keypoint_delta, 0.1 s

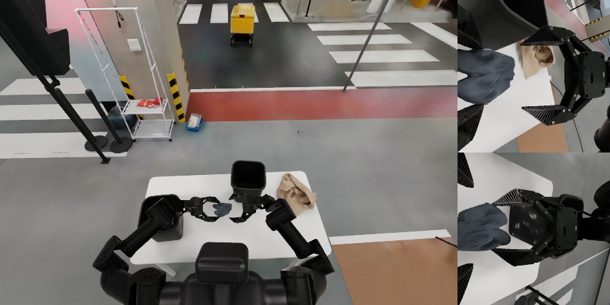R -27 1041 466, -83 55 10, -2 -21 98, 95. L -62 1061 471, 87 47 11, 1 22 -98, 71. Camera 1299, -1 77 64, 100 2 0

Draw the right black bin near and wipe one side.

R515498503493497525512502510 L500500500499491540500508461
